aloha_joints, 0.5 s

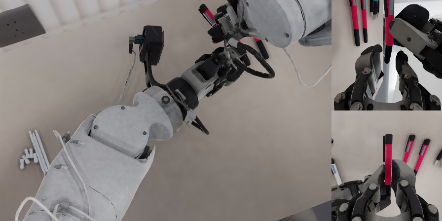R joints 13 -89 -47 -69 55 31 16, 537 -11 96, 42 11 -90, 26 -97 0, 10. L joints 30 -68 11 -52 -65 -33 -25, 486 -14 87, 36 -91 -21, 5 -20 98, 21. Camera 235 197 745, 29 -11 -95, -35 -94 0
[0.516, -1.183, 0.191, -0.913, -1.135, -0.576, -0.432, 0.18, 0.230, -1.546, -0.820, -1.202, 0.966, 0.548, 0.287, 0.08]

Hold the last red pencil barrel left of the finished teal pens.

[0.482, -1.007, 0.214, -1.100, -1.101, -0.542, -0.400, 0.18, 0.175, -1.529, -0.811, -1.151, 0.985, 0.518, 0.258, 0.00]
